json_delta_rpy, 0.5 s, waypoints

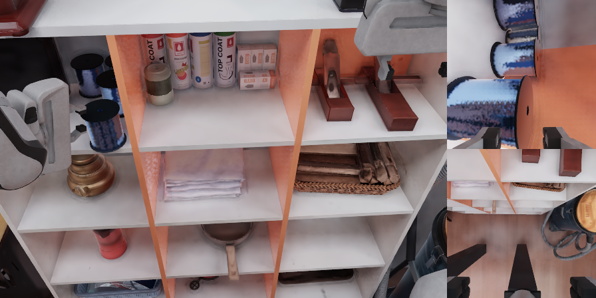R 327 -300 619, 1 -1 -100, 1 -100 1, 78. L 528 284 402, 73 -63 -27, 20 -18 96, 34. Camera -141 10 907, 74 -4 -67, -6 -100 -1

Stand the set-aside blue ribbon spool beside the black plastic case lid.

{"left": {"position": {"x": 10.9, "y": -4.8, "z": -4.3}, "rotation": {"roll": -0.4, "pitch": 0.1, "yaw": 0.3}, "grip": 0.28}}
